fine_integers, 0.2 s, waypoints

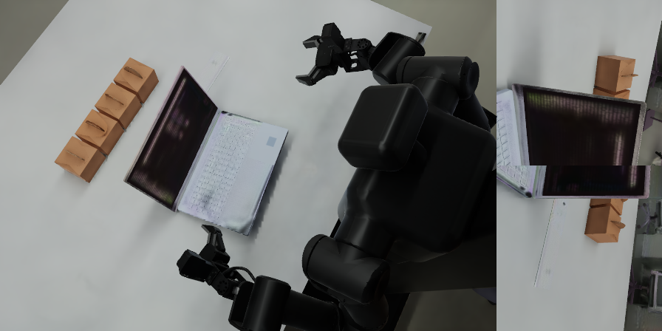R 335 -293 203, 82 24 -52, 29 -96 1, 107. L 334 304 196, 78 -24 -57, -11 -96 25, 101. Camera 135 360 1325, 14 -26 -95, -87 -48 0
33453,-29298,20302,-25973,-3947,-14677,10660,33391,30428,19644,25670,173,12738,10095

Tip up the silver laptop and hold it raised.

31088,-27459,17948,-25856,-3865,-14707,10660,31389,29380,18852,25000,2292,12068,9354
